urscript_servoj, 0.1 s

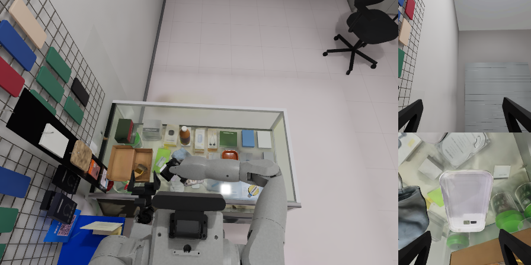R joints -61 -21 99 98 76 48 46, 433 147 58, 17 23 -96, -82 58 -1, 76. L joints -44 6 -3 -135 -6 -42 -11, 320 217 380, 73 3 68, 5 -100 0, 89. Camera 57 -16 1336, 44 0 -90, 5 -100 2
servoj([-1.0633, -0.3626, 1.7288, 1.7189, 1.3299, 0.8381, 0.7976]) # right
rq_move(41) # right
servoj([-0.7682, 0.1000, -0.0597, -2.3541, -0.1001, -0.7268, -0.1985]) # left
rq_move(3) # left

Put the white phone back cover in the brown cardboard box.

servoj([-1.0882, -0.3490, 1.7414, 1.7149, 1.3250, 0.8313, 0.7808]) # right
rq_move(39) # right
servoj([-0.7653, 0.1232, -0.0694, -2.3563, -0.1108, -0.7317, -0.2323]) # left
